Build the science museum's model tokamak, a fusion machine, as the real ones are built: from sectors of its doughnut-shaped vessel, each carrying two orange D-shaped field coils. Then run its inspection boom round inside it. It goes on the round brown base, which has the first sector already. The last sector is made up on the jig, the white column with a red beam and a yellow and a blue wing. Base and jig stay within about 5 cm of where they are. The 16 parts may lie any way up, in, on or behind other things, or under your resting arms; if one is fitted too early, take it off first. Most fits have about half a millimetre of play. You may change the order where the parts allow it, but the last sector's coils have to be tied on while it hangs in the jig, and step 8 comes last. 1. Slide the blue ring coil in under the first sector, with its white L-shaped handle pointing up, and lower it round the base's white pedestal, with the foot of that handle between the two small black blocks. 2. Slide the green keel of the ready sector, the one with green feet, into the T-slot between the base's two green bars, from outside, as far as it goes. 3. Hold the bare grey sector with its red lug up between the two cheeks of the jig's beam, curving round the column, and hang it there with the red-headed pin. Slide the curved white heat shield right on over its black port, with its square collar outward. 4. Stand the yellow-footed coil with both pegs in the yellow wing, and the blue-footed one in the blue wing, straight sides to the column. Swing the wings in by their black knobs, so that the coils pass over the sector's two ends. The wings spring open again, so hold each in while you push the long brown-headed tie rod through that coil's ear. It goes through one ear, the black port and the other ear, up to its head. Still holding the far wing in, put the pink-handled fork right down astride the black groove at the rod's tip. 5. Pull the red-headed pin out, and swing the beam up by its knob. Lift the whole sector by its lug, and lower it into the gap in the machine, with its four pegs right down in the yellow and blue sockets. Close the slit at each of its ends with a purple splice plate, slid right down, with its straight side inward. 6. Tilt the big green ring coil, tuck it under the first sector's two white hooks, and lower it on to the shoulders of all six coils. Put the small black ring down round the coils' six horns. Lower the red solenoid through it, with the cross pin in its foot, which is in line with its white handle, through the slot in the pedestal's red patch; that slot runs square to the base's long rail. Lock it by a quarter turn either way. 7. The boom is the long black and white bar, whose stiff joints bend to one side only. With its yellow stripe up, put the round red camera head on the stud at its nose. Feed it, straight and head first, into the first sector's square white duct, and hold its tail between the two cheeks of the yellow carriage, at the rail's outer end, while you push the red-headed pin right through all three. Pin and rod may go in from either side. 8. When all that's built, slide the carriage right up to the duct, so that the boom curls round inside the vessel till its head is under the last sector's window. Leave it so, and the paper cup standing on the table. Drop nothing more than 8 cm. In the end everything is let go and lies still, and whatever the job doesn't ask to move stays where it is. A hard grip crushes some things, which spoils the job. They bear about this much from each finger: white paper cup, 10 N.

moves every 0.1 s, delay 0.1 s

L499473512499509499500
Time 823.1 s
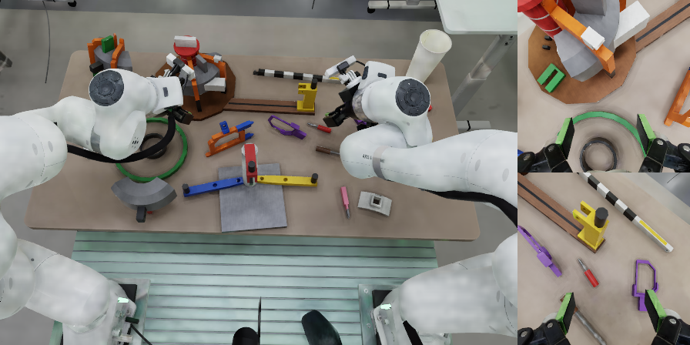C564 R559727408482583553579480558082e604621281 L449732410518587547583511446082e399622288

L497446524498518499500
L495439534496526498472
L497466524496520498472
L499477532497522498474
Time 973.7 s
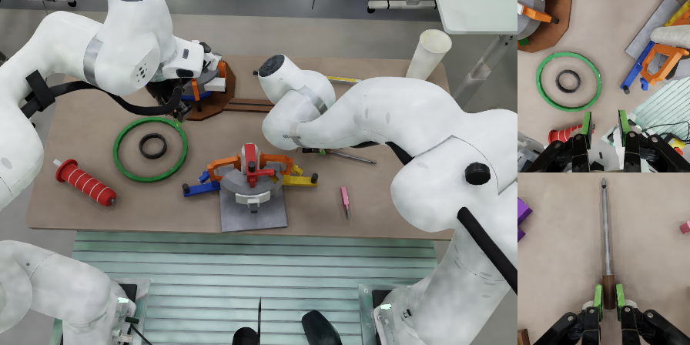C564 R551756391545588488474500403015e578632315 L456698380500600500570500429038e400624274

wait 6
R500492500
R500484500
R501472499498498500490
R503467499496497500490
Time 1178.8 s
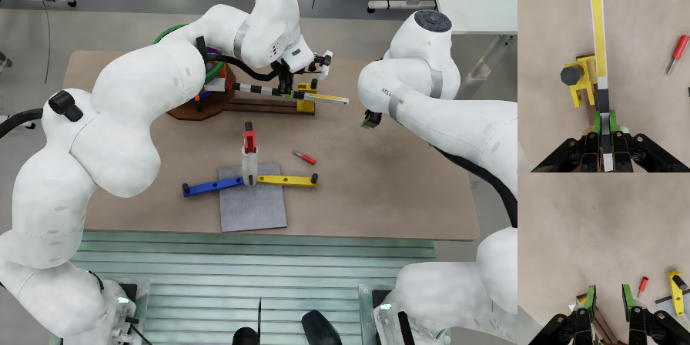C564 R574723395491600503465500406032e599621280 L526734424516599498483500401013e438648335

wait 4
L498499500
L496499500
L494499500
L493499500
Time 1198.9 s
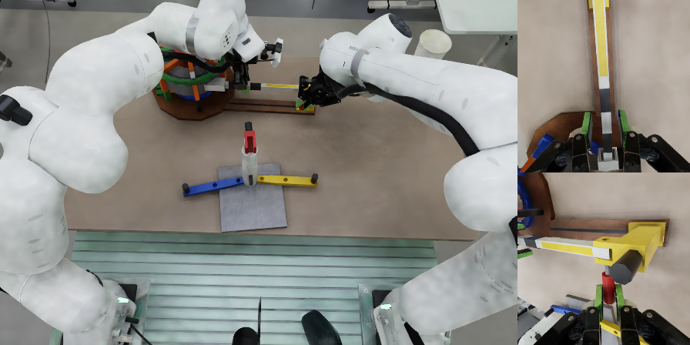C564 R533734413451587503587550495014e595625309 L495733430515599499495499400038e426639331

R501500503
R501500506500499500490
R501500509
R501500511
R501500511
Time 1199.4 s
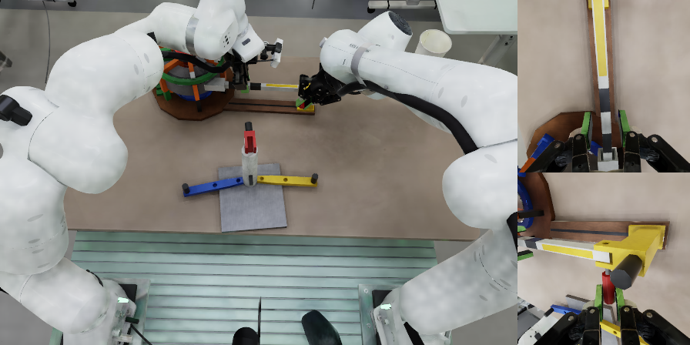C564 R534733415451587502587550496014e595626310 L495734430515599499495499400038e426639331

R500500510
R500500507
R500500504
hold
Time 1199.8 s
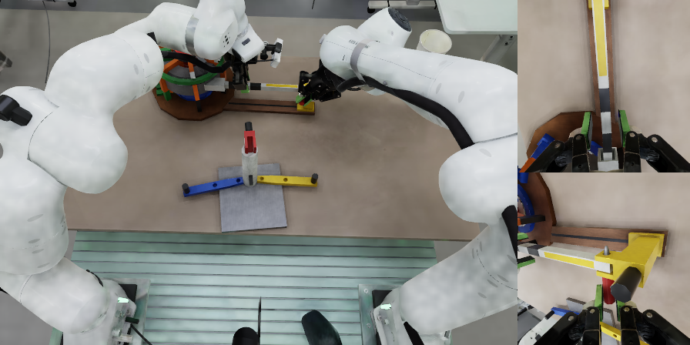C564 R534734417451587502587550496014e595626312 L495734430515599499495499400038e426639331

hold
hold
hold
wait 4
R500500501500500500526
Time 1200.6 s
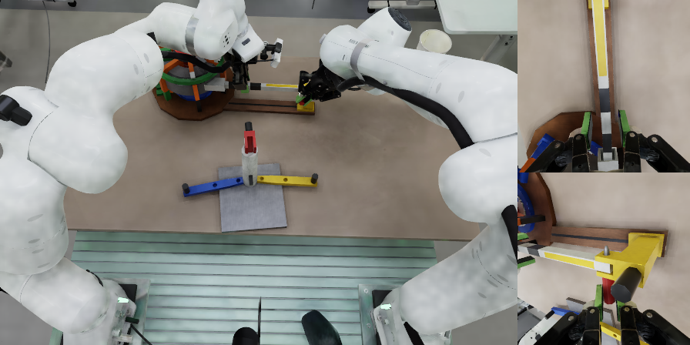C564 R534733417450587502587550496014e595626312 L495734430515599499495499400038e426639331

R500500500500500500526
R500500500500500500526
R498501497499500500519
R498500497500500500511
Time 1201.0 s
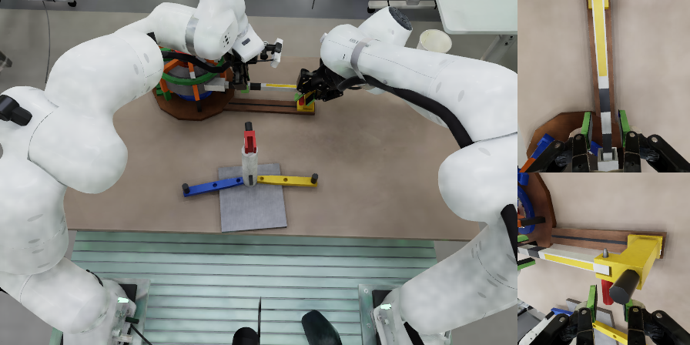C564 R534733418451587502587549496033e595627312 L495733430515599499495499400038e426639331

R499500498
hold
hold
hold
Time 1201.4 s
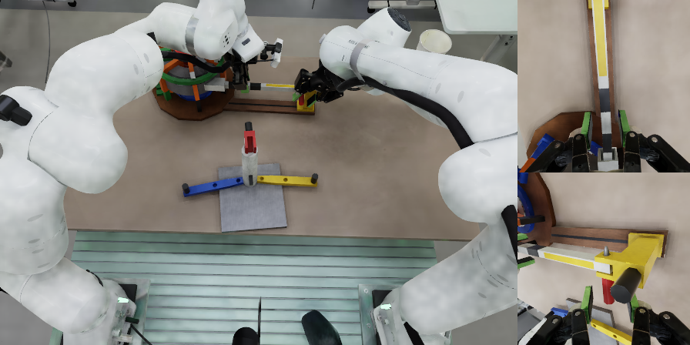C564 R534734417451587502587549496040e595626312 L495734430515599499495499400038e426639331

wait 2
R506490500 L499489500
R511481500 L497479500
R517466499500494499500 L489463496499498501500
R518460500501489497500 L482456494499496502500
R512467505505476493500 L463459483499488503500
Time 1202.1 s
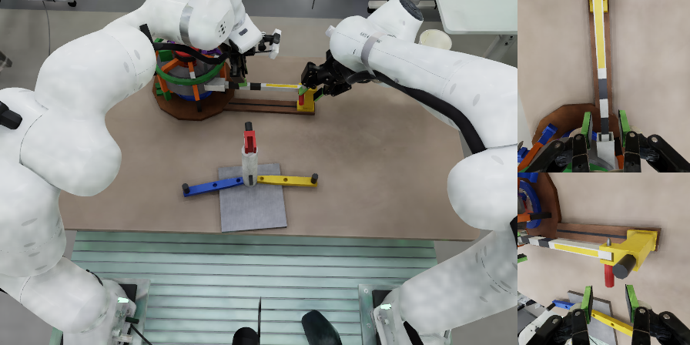C564 R538724417451587501587549501040e597625309 L493723429515599499497499400038e423636327

R507478508509464490500 L449466474499481503500
R501491511509461488500 L438476467499479504500
R502494513509461488500 L439478467499479504500
R503496511509461488500 L439482467499479504500
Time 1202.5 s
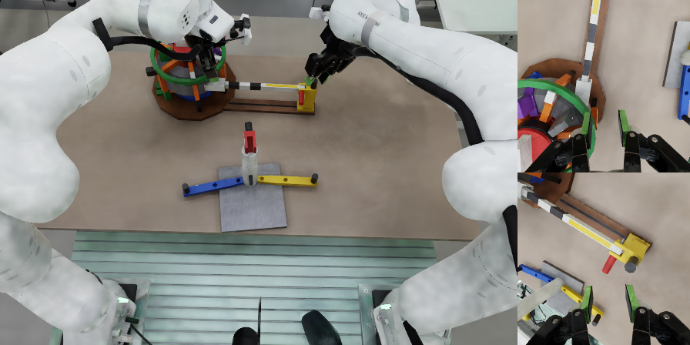C564 R541716420466594492580533550040e596627313 L472709419511599500523498403038e412627312

R503496511509461488500 L438483468499479504500
R504499512509462488500 L437484467499479504500
R504500512509462488500 L438484467498479504500
R503500510508467490500 L439486467499479503500
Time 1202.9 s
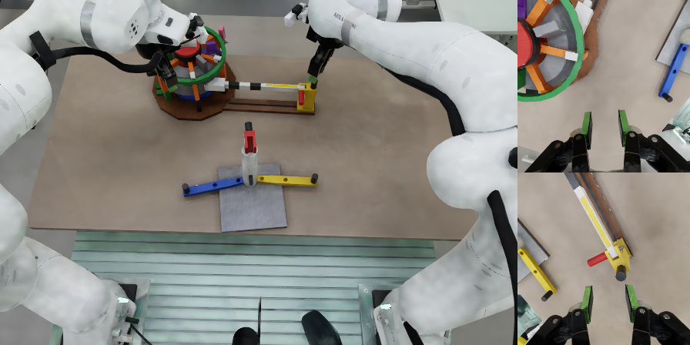C564 R542714424487599492541512590040e592629318 L447702406506600501553498415038e401623293

R503499508507472491500 L438486467499479504500
R503500506505481494500 L446488471499481504500
R502500504503489496500 L455489476499484503500
R502500502501495498500 L471493486499489502500
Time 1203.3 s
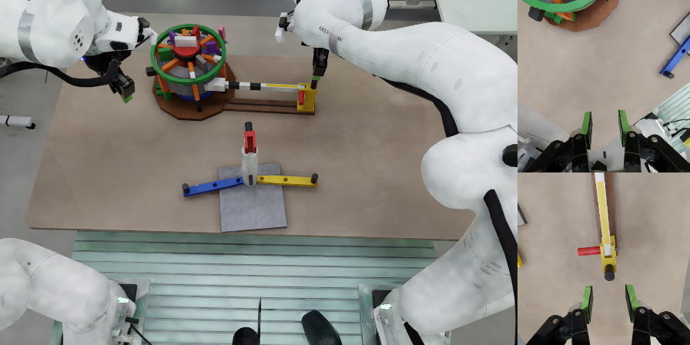C564 R542714427499600499508501600040e591630319 L423696393501600500575499434038e393624277

R502500501 L480495490499493501500
L492498496499497501500
L496499499
hold
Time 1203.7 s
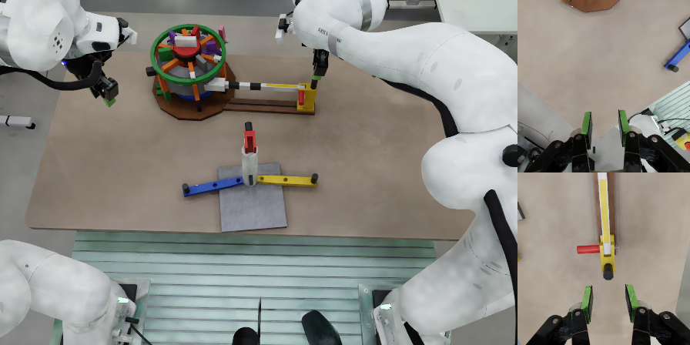C564 R543714427500600499505501600040e591630319 L416694389500600499580499440038e392625272

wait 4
R500512501
R500522501501500501500
R499526501
R500515500
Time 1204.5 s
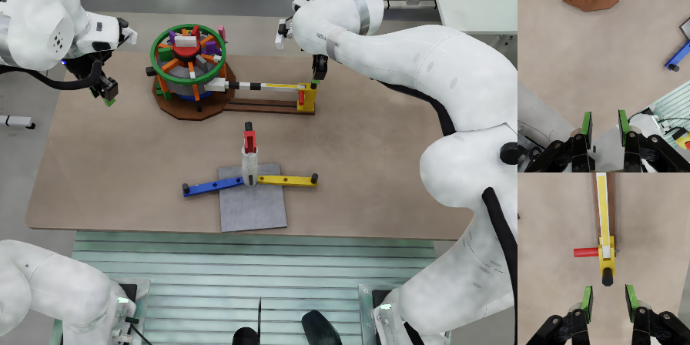C564 R543720427500600500505500600040e590631320 L416694389500600499580500440038e392625272

R500509499
R500510500
R500512500
R499509501
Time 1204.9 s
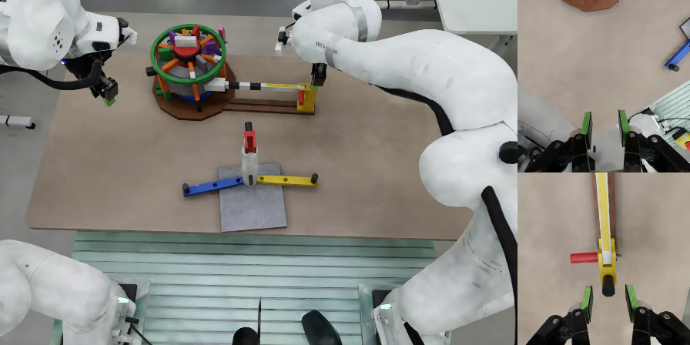C564 R543725427500600500505500600040e590631321 L416694389500600499580500440038e392625272

R499507500
R500508500
R500509500
R500507500
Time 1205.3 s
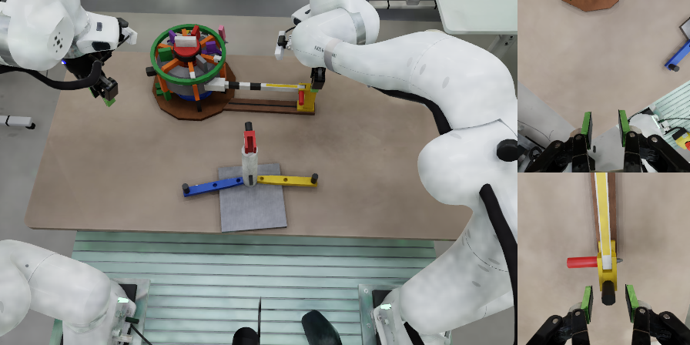C564 R543728427500600500505500600040e590631321 L416694389500600499580500440038e392625272

R500504500
hold
R500500500500500500460
R500500500500500500460
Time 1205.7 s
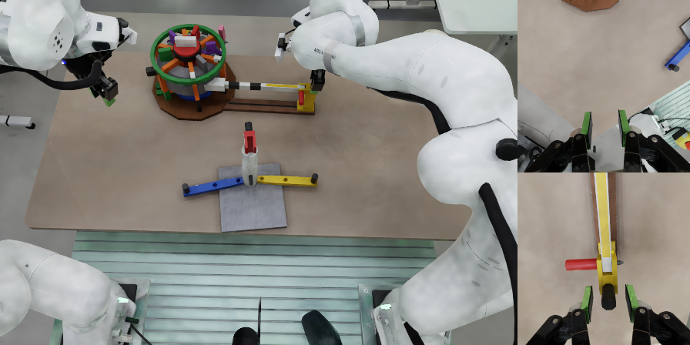C564 R543729427500600500505500600039e590631322 L416694389500600499580500440038e392625272

R500500500500500500462
R500500500500500500470
R500500500500500500479
R499500501500500500483
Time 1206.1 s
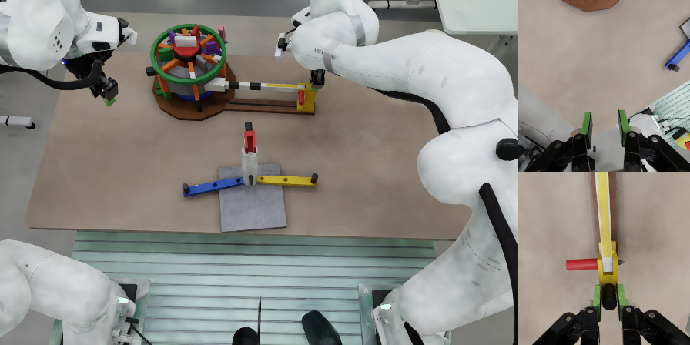C564 R543729427500600500505500600017e590631322 L416694389500600499580500440038e392625272

R499500501500500500483
R499500501500500500483
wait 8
R497500501
R494500501
R493500501
R493500501
R493500501
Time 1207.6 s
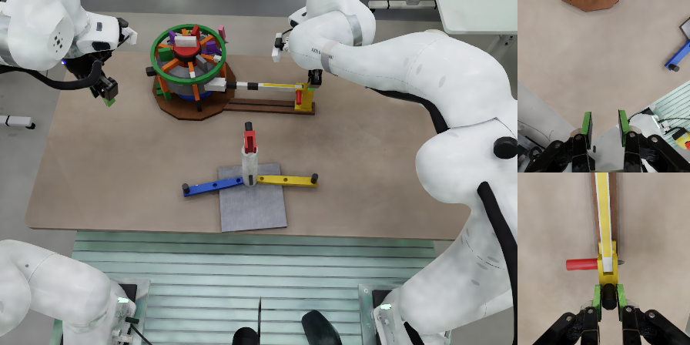C564 R541729427500600500505500600017e589632322 L416694389500600499580500440038e392625272

R493500501
R493500501
R493500501
R493500501
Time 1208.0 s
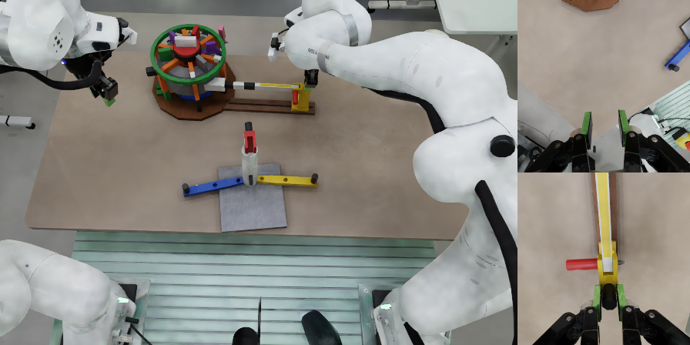C564 R538729427500600500505500600017e589632323 L416694389500600499580500440038e392625272

R493500501
R493500501
R493500501
R493500501
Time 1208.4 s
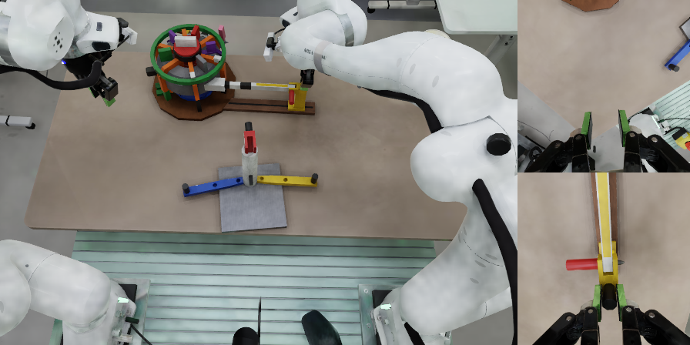C564 R536729427500600500505500600017e588633324 L416694389500600499580500440038e392625272

R493500501
R493500501
R492500501
R493500501
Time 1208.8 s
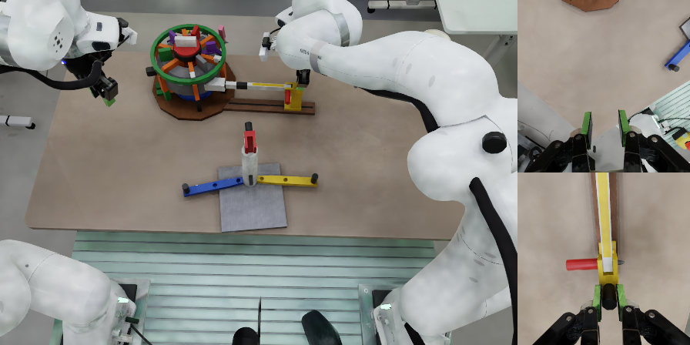C564 R533729428500600500505500600017e587634325 L416694389500600499580500440038e392625272

R494500501
R493500501
R492500501
R493500501
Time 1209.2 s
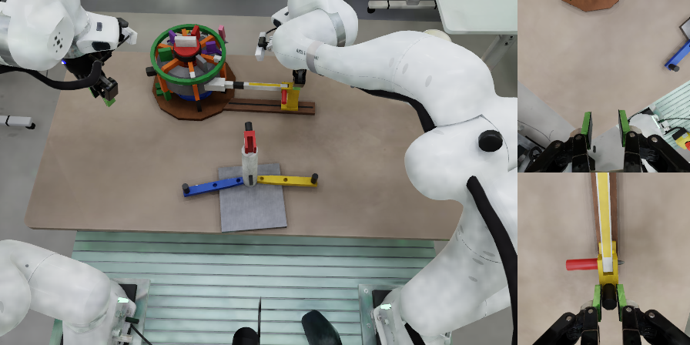C564 R531729428500600500505500600017e586635325 L416694389500600499580500440038e392625272

R494500501
R493500501
R492500501
R492500501
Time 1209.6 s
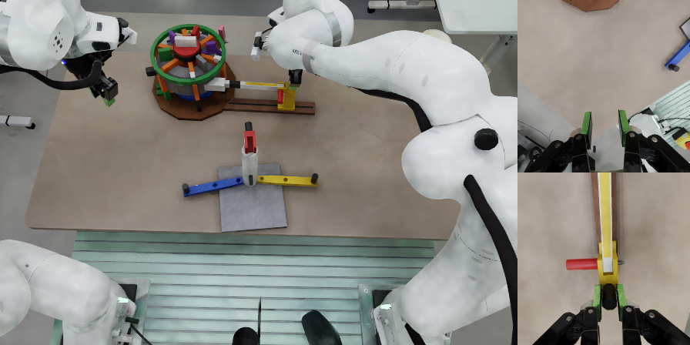C564 R528729428500600500505500600017e585635326 L416694389500600499580500440038e392625272

R493500501
R493500501
R492500501
R492500501
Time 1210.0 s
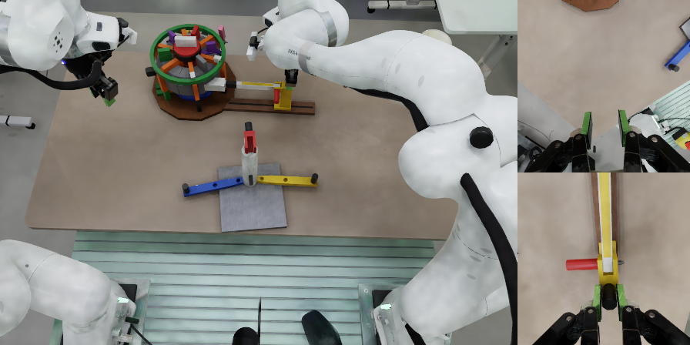C564 R526729428500600500505500600017e584636327 L416694389500600499580500440038e392625272

R492500501
R492501501
R492501501
R492501501
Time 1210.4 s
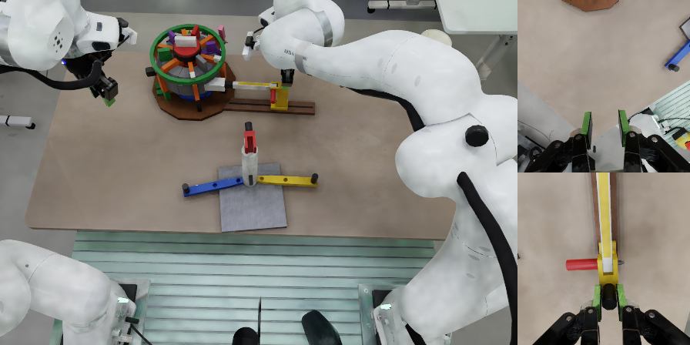C564 R523729428500600500505500600017e583637328 L416694389500600499580500440038e392625272

R491501501
R491501501
R492501501
R493501501
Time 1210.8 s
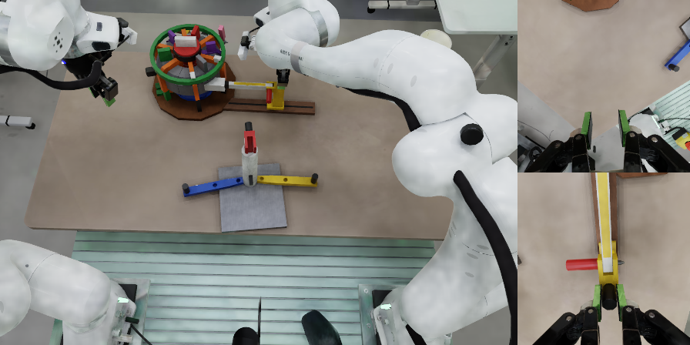C564 R520729428500600500505500600017e582638329 L416694389500600499580500440038e392625272

R493501501
R493501501
R492501501
R492501501
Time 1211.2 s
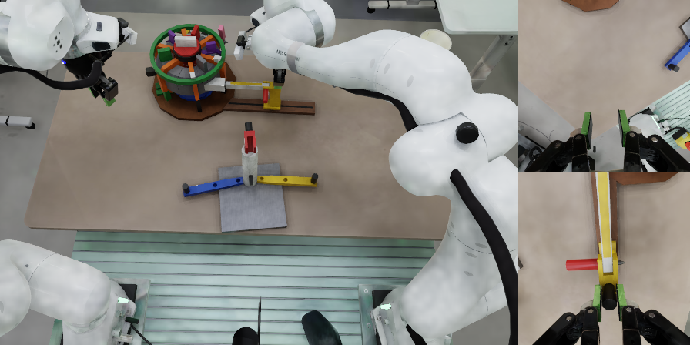C564 R518729428500600500505500600017e581639330 L416694389500600499580500440038e392625272

R492501501
R492501501
R492501501
R492501501
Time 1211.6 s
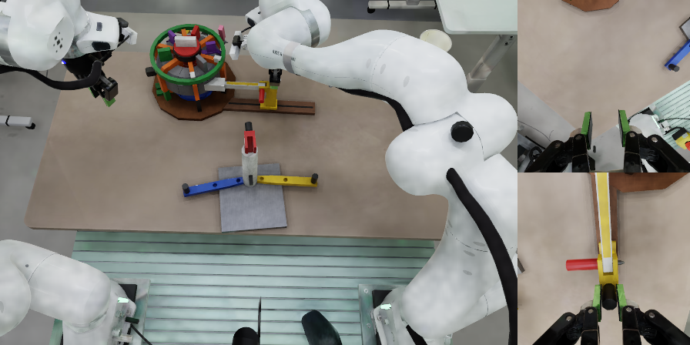C564 R515729428500600500505500600017e580640331 L416694389500600499580500440038e392625272

R492501501
R492501501
R493501501
R493501501
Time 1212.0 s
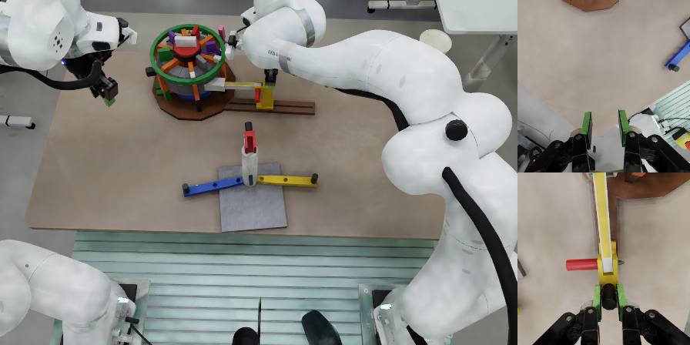C564 R512729429500600500505500600017e579641332 L416694389500600499580500440038e392625272

R492501501
R492501501
R492501501
R493501501
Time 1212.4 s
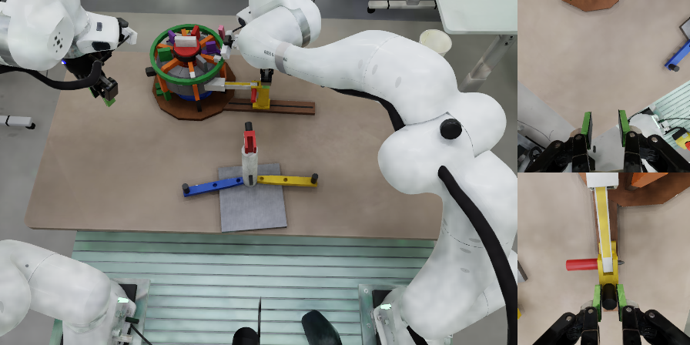C564 R510729429500600500505500600017e578642332 L416694389500600499580500440038e392625272

R493501501
R492501501
R492501501
R493501501
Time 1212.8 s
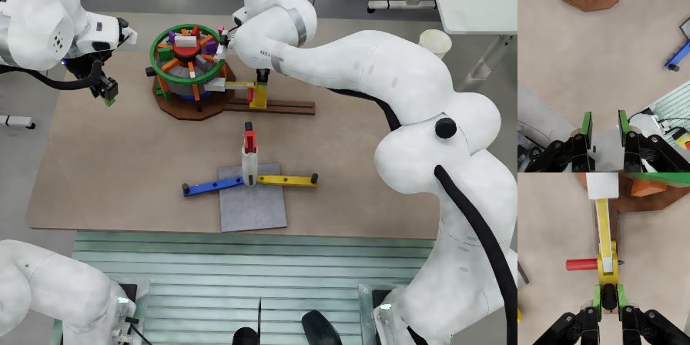C564 R507729429500600500505500600017e577643333 L416694389500600499580500440038e392625272

R493501501
R492501501
R492501501
R492501501
